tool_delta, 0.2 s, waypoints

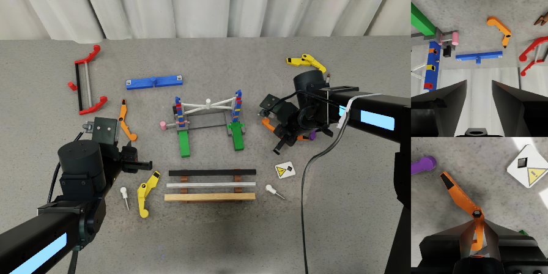R 207 720 301, -19 97 15, -63 0 -78, 12. L -186 609 228, 9 65 76, -99 0 11, 29. Camera 761, 0 93 38, 100 0 0

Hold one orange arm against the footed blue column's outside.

R504491477500484485488 L492467501513486514499
